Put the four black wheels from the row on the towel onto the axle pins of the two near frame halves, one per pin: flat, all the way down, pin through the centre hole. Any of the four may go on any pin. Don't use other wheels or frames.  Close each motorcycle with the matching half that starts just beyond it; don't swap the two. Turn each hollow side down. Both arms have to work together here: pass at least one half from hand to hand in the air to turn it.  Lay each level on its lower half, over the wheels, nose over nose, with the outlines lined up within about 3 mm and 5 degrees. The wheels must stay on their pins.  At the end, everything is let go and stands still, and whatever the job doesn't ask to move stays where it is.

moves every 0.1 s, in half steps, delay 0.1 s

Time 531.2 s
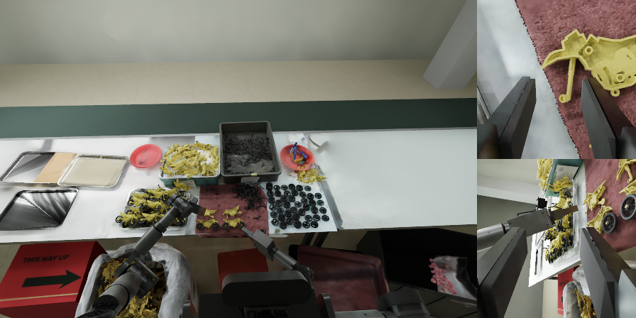C546 R511768390427517566526597503028e590777266 L448795434517590541592500461024e398751336

L508522495500496500500
L506516494
L502506498
hold
hold
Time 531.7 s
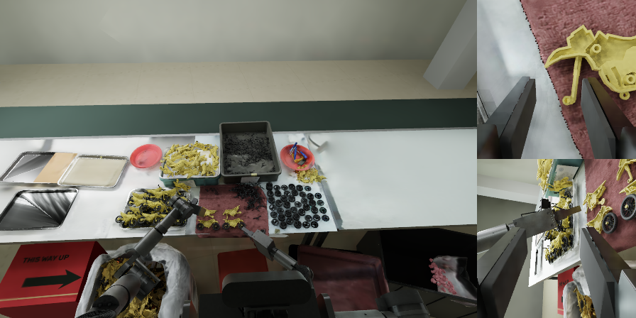C546 R511768390427517566526597503028e590777266 L449798433516590541593500463024e399752335

hold
L506508498500496500500
L510518497
L510522495500496500500
L506520496
L506514498500498500500
L502510498500496500500
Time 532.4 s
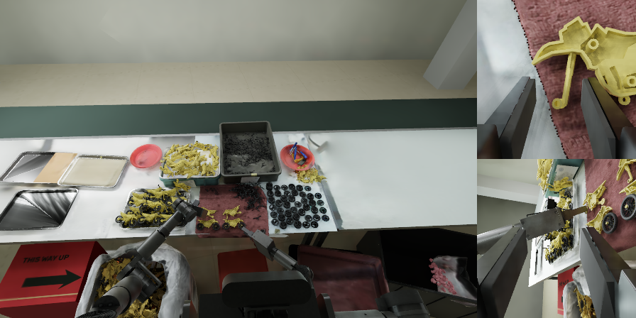C546 R511768390427517566526597503028e590777266 L450802433515590542594500466024e400754334

L500506498500498500495
L500504500500500500495
L500500500500500500492
L500500500500500500492
L500500500500500500492
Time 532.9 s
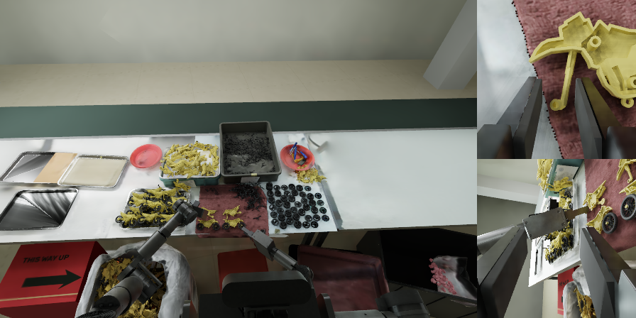C546 R511768390427517566526597503028e590777266 L450803433514589542595500468016e401754333

L500500500500500500493
L502500500500500500495
L500500500500500500495
L500500500500500500495
hold
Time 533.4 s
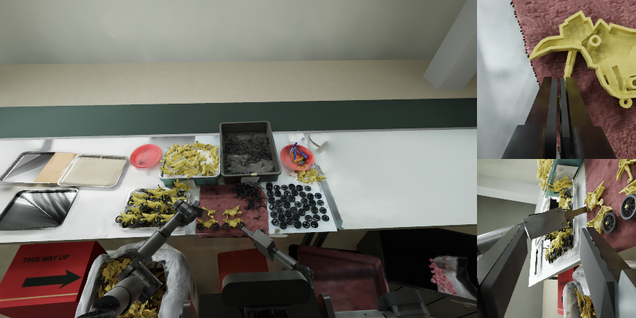C546 R511768390427517566526597503028e590777266 L451803433514589542595500467001e401754333

hold
hold
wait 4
L500500500500500500524
L500500500500500500524
L500500500500500500510
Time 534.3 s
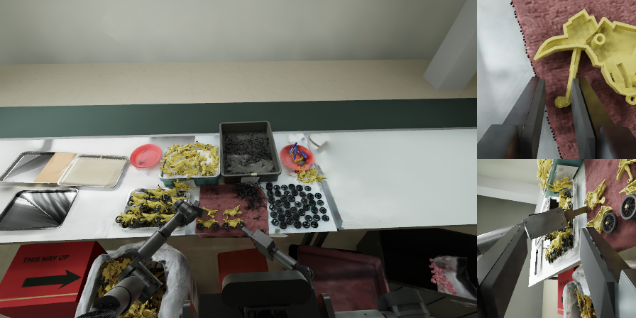C546 R511768390427517566526597503028e590777266 L451803433514589542595500467019e401754333

hold
hold
hold
L498478502
L498458502
L492458505500510500500
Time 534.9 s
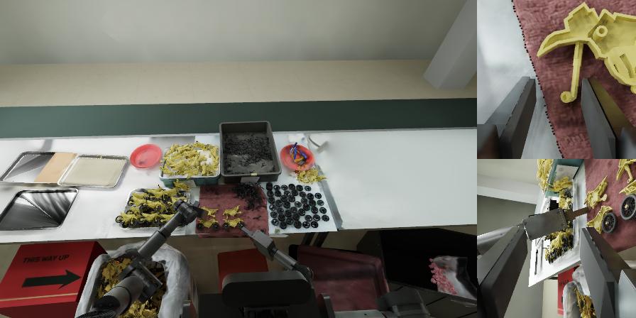C546 R511768390427517566526597503028e590777266 L451802432514590541594500467024e401754334

L487462509500518500500
L490490507500508500500
L502518502502496500500
L506520496
L506516494498498500500
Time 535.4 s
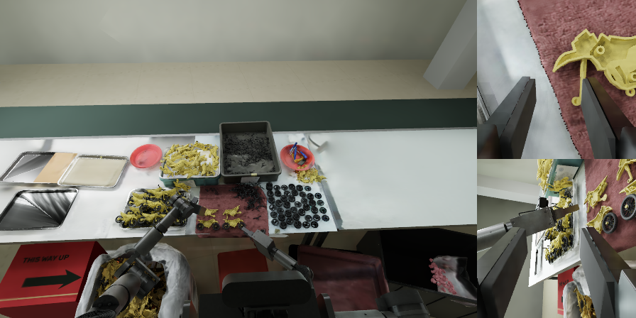C546 R511768390427517566526597503028e590777266 L449797434516590541593501462024e399751336

L502506498
hold
hold
hold
L506504498500494500500
L512508497500490500500
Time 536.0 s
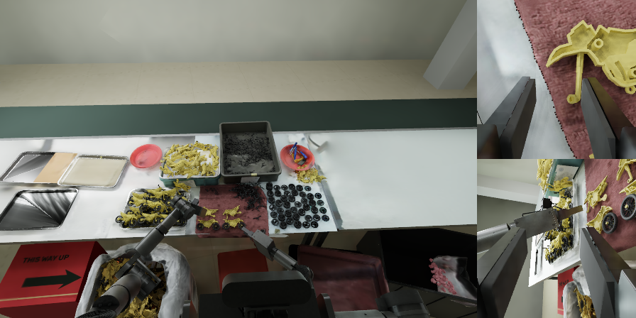C546 R511768390427517566526597503028e590777266 L450799433516590541593500464024e400752335

L514506497
L510504499500498500500
L504502498
hold
hold
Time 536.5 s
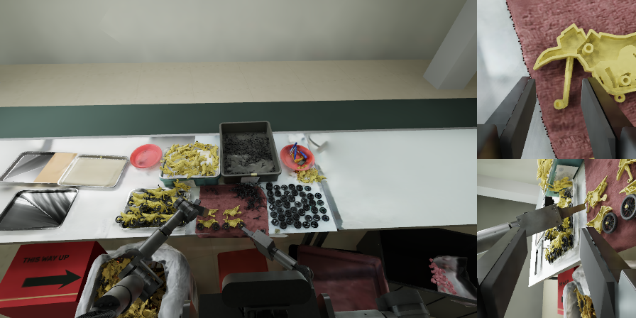C546 R511768390427517566526597503028e590777266 L452800433514590542595500467024e402753335

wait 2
L502506500500494500500
L504510498500490500500
L506512496500492500500
L504512498
L502510498
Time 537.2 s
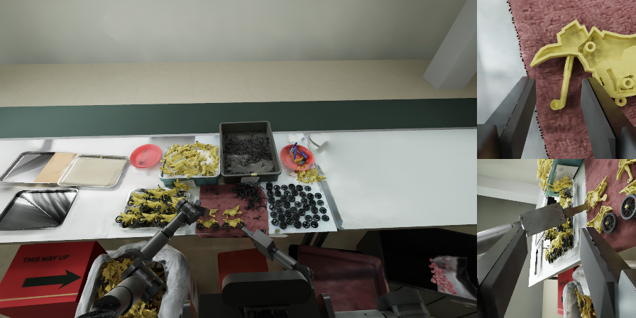C546 R511768390427517566526597503028e590777266 L452801433512590543596500473024e404754334

L500508498500498500500
L500504500500498500495
L500502500500500500495
L500500500500500500492
L500500500500500500492
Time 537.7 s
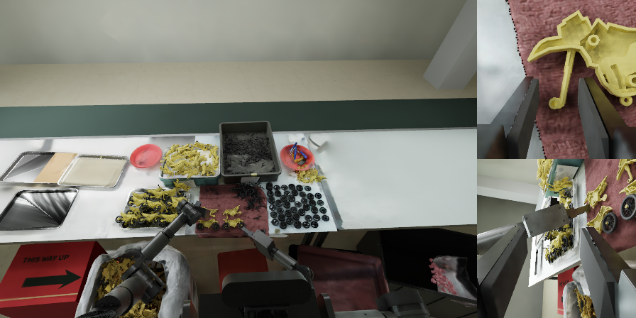C546 R511768390427517566526597503028e590777266 L452803432511590543597501474019e404755334

L500500500500500500492
L500500500500500500494
L500500500500500500495
L500500500500500500495
L500500500500500500495
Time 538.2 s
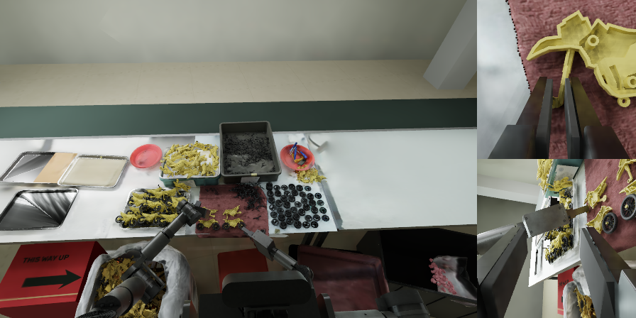C546 R511768390427517566526597503028e590777266 L452803432511590543597500474004e404755334

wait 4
L500500500500500500506
hold
hold
hold
L500500500500500500524
L500500500500500500524
L500500500500500500509
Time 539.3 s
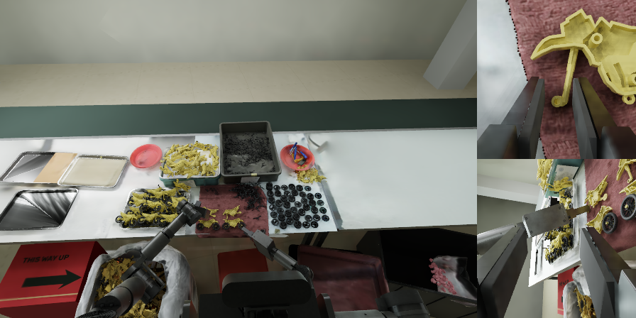C546 R511768390427517566526597503028e590777266 L452803432511590543597501474020e404755334

hold
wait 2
L500480500
L500458502
L492456505500510498500
L485462509500518498500
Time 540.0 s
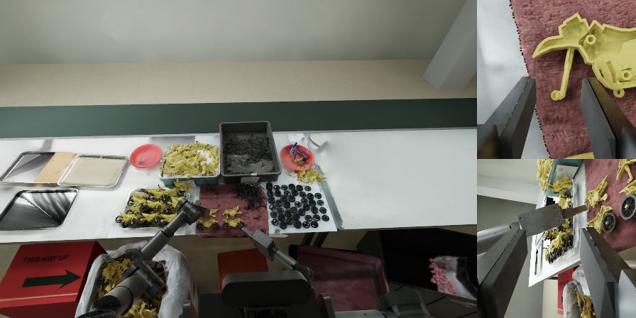C546 R511768390427517566526597503028e590777266 L453799432512590542596500472024e404754334

L488492505502506500500
L500518500502496502500
L508524495498496500500
L506514496
L504504500
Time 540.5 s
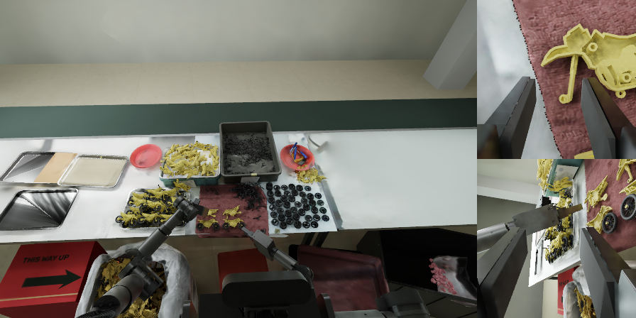C546 R511768390427517566526597503028e590777266 L451798433514590542595500469024e402753335

L502502500
hold
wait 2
L502508500500498500500
L506516500500496500500
L506518498500496500500
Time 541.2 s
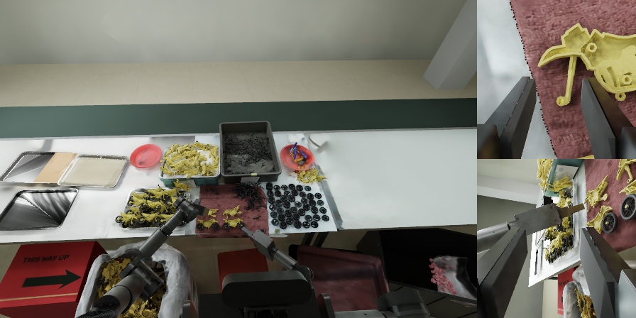C546 R511768390427517566526597503028e590777266 L452799433513590542595500470024e403753335

L504518498500496500500
L502514498
L502510498500498500500
L502506500500498500495
L500502500500500500495
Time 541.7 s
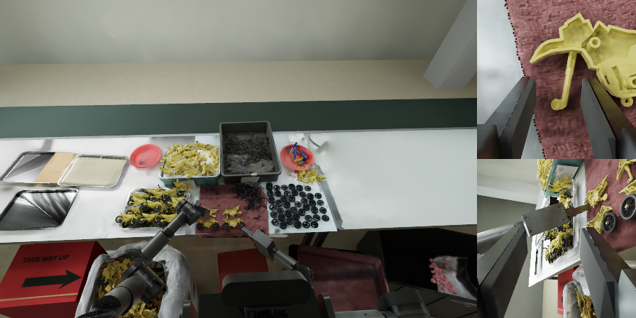C546 R511768390427517566526597503028e590777266 L452803433512590543596500473023e404755334

L500500500500500500492
L500500500500500500492
L500500500500500500492
L500500500500500500494
L500500500500500500495
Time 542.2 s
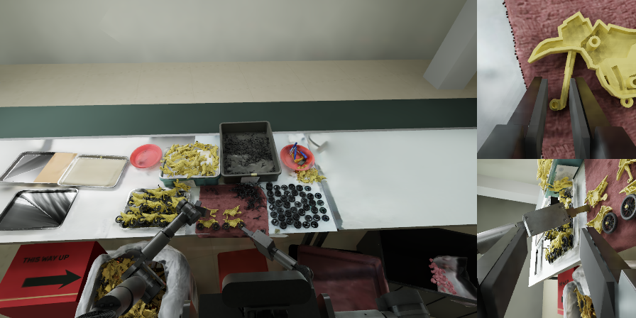C546 R511768390427517566526597503028e590777266 L453803433512590543596500473010e404755334

L500500500500500500495
L500500500500500500495
L500500500500500500495
hold
hold
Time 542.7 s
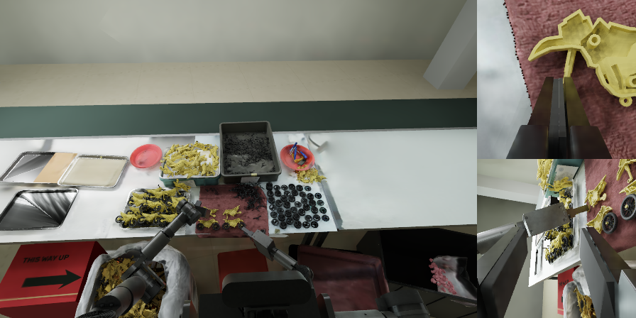C546 R511768390427517566526597503028e590777266 L453803433512590543596500473000e404755334

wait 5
L500482500
L498464500
L507462510500528500540
L517466519500556500540
L512468529500574502540
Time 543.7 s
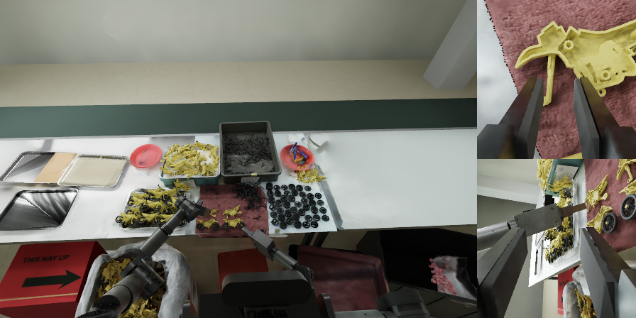C546 R511768390427517566526597503028e590777266 L455798432519590539591499458028e403751337

L516470531498584502533
L510482527500568502521
L511494521500552502505
L512510507500534502500
L510520499500520502500
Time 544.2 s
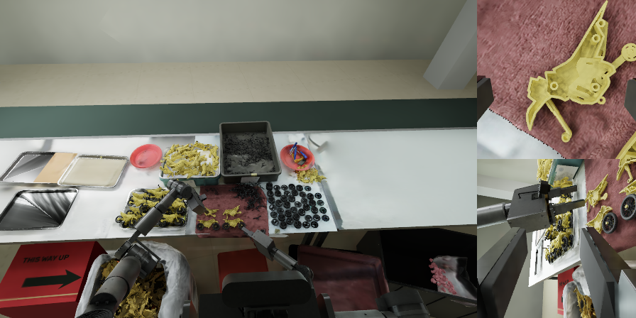C546 R511768390427517566526597503028e590777266 L459796437536591520550500413072e400735348

L506520496500512502500
L504512498500506500500
L504504500
hold
hold
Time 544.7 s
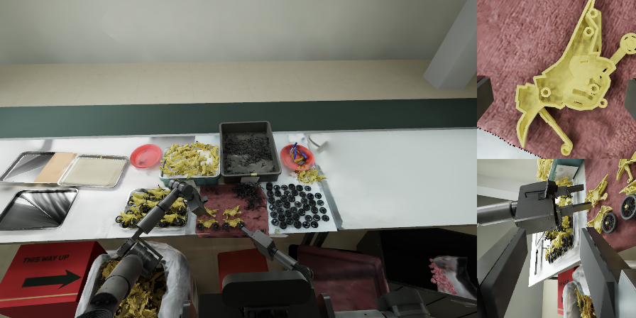C546 R511768390427517566526597503028e590777266 L460799437537591517542500409072e402734350

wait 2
L504506500500502500500
L506512500500506500500
L506512500500508500500
L504512500500506500500
L502508500
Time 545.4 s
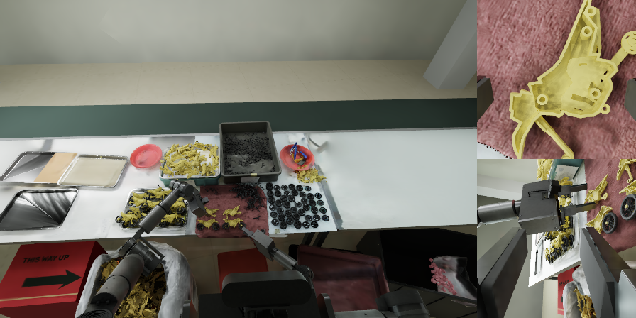C546 R511768390427517566526597503028e590777266 L461802437538591516538500407072e403733350

L500506500500504500500
L500504500500502500495
L500500500500500500495
L500500500500500500492
L500500500500500500492
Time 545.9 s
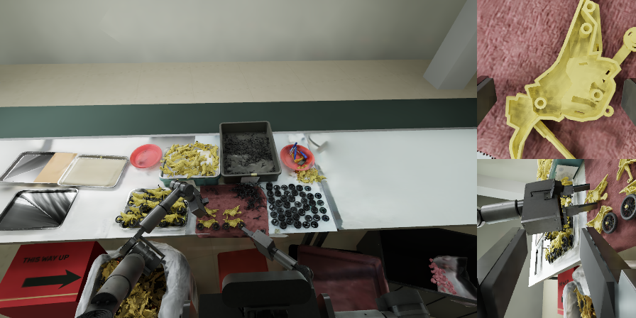C546 R511768390427517566526597503028e590777266 L461803437538591515536500407067e404733350

L500500500500500500492
L500500500500500500492
L500500500500500500492
L500500500500500500492
L500500500500500500492
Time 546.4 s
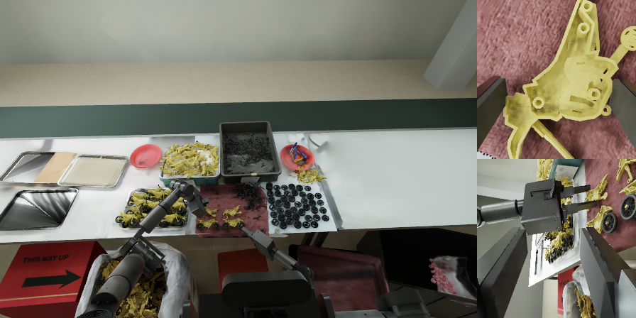C546 R511768390427517566526597503028e590777266 L461803437538591515536500407056e404733350

L500500500500500500495
L500500500500500500495
L500500500500500500506
hold
hold
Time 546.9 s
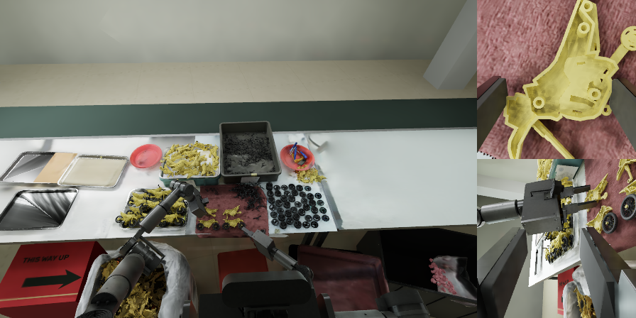C546 R511768390427517566526597503028e590777266 L461803437538591515536501407056e404733350

hold
L500482500
L500466500
R489504509e517508521 L515448487500502494500
R479506521e516510535 L528438472503504490500
R466510536 L547430453505508482500
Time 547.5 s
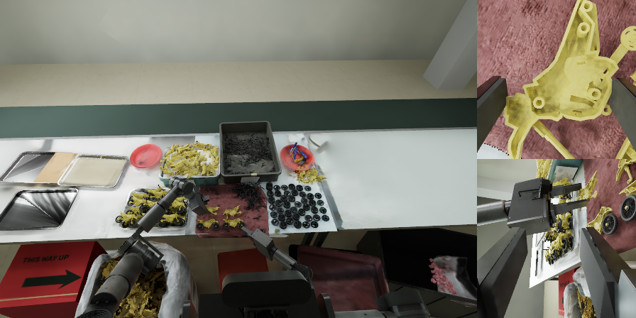C546 R510768391428518567526597502028e590778268 L464794435541590515535500406056e402733350

R455510545 L562428436505510476500
R449508549 L564432434503510476500
R449508547502500498500e494500564 L562436436503510476500
R460504536e507502555 L543454455503508484500
R473502522 L524476473502504492500
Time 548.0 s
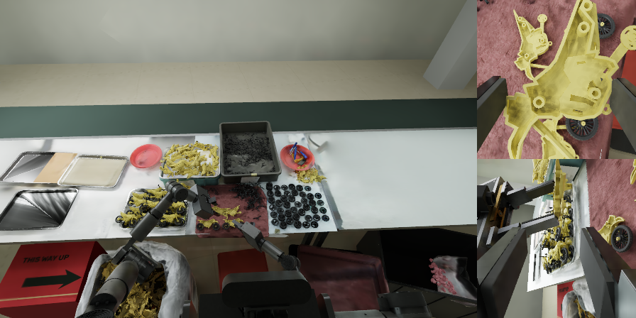C546 R498771402428518567527596503028e588778280 L480776420559580514526498404056e397740344

R483500513 L511488487e504514492
R490500507 L506494492500502496500
R496498504e515504515 L506496496
Re517504513
hold
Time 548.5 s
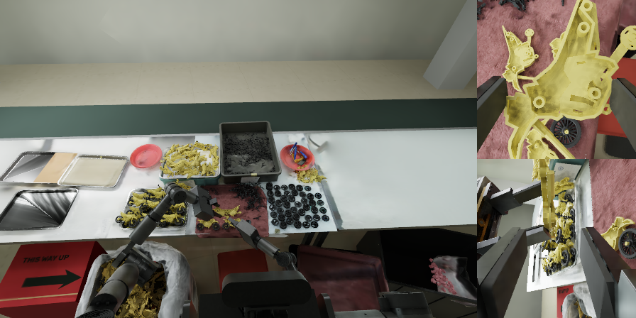C546 R495772404427518566527596503028e588778286 L482773417561578514525497403055e397742343

hold
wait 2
R489500511500498502500
R481498523
R480498529
R480498527502500502500e511498545
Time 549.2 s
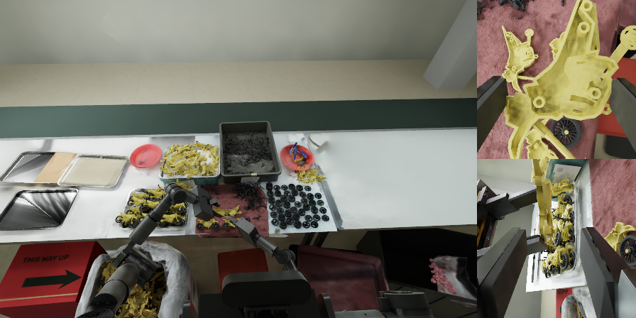C546 R494773408427518566527596503028e589778290 L482773417562578514525497403055e397742343

R485498519e518500537
R491504511
R496502506500498498495
R500500502500500498495
R502498502500500500489
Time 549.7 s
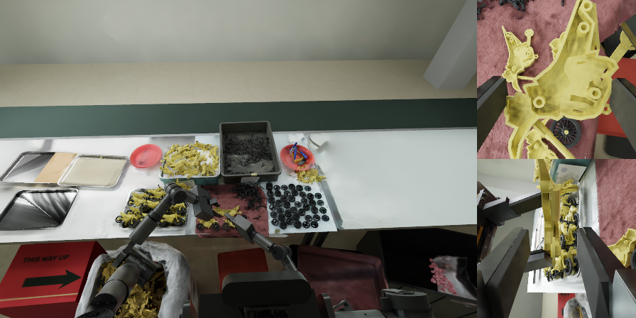C546 R490772411427517566526596505024e590778296 L482773417562578514525497403055e397742343

R500500500500500502489
R500500500500500500491
R500500500500500500492
R500498500500500500494
R500500500500500500495
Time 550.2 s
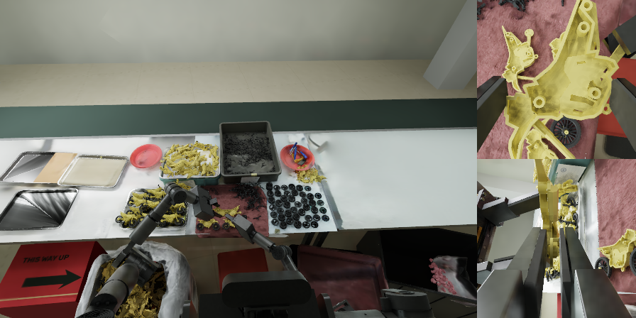C546 R490773411427517566526596504005e591778296 L482773417562578514525497403055e397742343

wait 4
R500500500500500500505
hold
hold
hold
L500500500500500500517
L500500500500500500517
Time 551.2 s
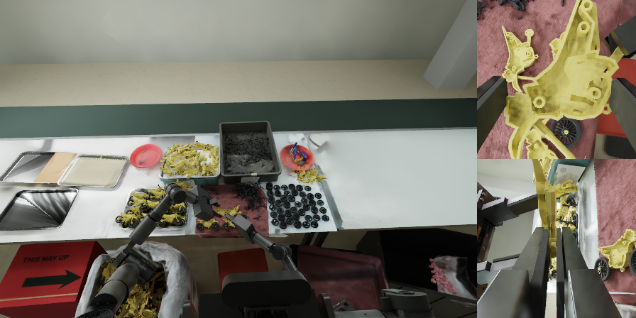C546 R490773411427517566526596504003e591778296 L482773417562578514525497403060e397742343

L498500500500500500507
hold
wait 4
R500500500521496481500 L496486500
R500500500542490463500 L492470498500498500500
R502502500564484442500 L492454500492468500495
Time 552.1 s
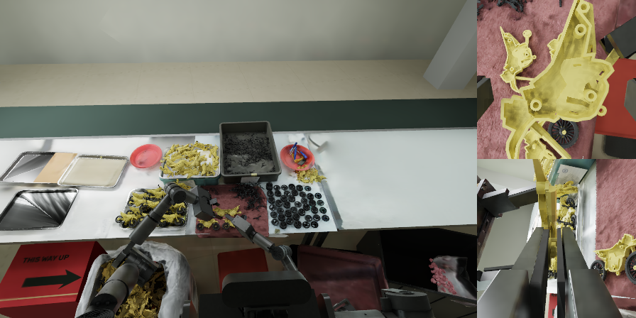C546 R490772411427517566534593515003e593778298 L482772417562577513525497403072e397742342

R502502502581482427500 L492446500484442499495
R504500504587482421500 L496446494482430497492
R504498502587480421500 L498450494478420497492
R502498502585480423500 L506468494478418497492
R504498504587480423500 L514482495478420497492
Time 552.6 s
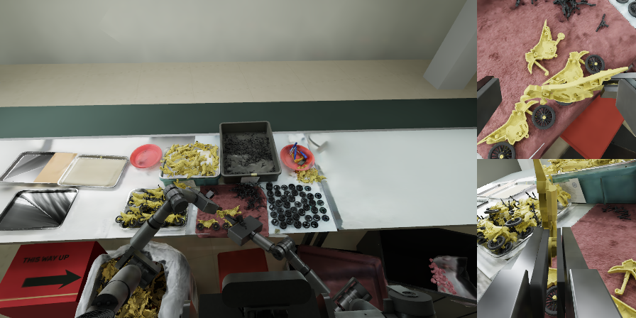C546 R490773411427517566568519571003e609776314 L478759417547581535577481439061e402745342

R502498504587480423500 L522510493478422497492e600522498
R504498504587482423500 L524528498478420497495e606518497
R502496502587480423500 L530536494478428495500
R500496502585480423500 L528534496480438497500
R502494504587480423500 L524530496488464499500
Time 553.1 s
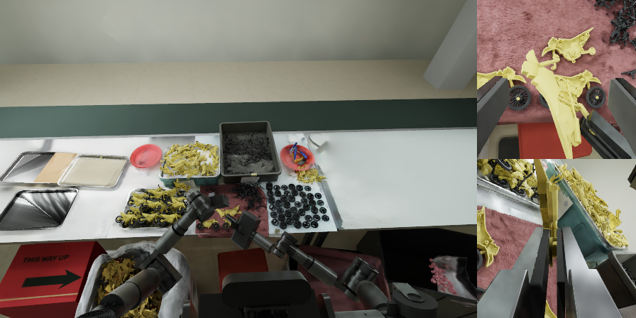C546 R490773411426517566531422555003e620769330 L481763417520588543596473511054e422748342

R502496502587480423500e519466547 L524524496496488500500e500494506
R502496502570484436500e508478529 L512518497e475490510
R500498500551490455500 L498512500
R500498500527494478500 L498504502
R498500500506498494500
